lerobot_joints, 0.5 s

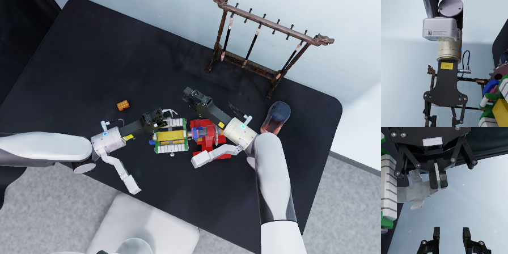R joints 77 30 -98 -55 -11 -52 -20, 556 36 291, 17 99 1, 17 -3 99, 32. L joints -64 59 96 -118 11 23 24, 479 60 287, 80 -60 1, -6 -11 -99, 3. Camera 321 -96 1029, 21 11 -97, 48 -88 0
{"right_j1.pos": 77.4, "right_j2.pos": 30.3, "right_j3.pos": -98.5, "right_j4.pos": -55.5, "right_j5.pos": -10.8, "right_j6.pos": -51.8, "right_j7.pos": -20.3, "right_grip.pos": 46, "left_j1.pos": -64.1, "left_j2.pos": 59.2, "left_j3.pos": 96.3, "left_j4.pos": -118.0, "left_j5.pos": 10.7, "left_j6.pos": 23.2, "left_j7.pos": 24.2, "left_grip.pos": 4}

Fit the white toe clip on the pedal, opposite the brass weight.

{"right_j1.pos": 77.4, "right_j2.pos": 30.3, "right_j3.pos": -98.5, "right_j4.pos": -55.5, "right_j5.pos": -10.8, "right_j6.pos": -51.8, "right_j7.pos": -20.3, "right_grip.pos": 46, "left_j1.pos": -64.1, "left_j2.pos": 60.0, "left_j3.pos": 94.2, "left_j4.pos": -116.6, "left_j5.pos": 3.4, "left_j6.pos": 17.8, "left_j7.pos": 22.2, "left_grip.pos": 24}
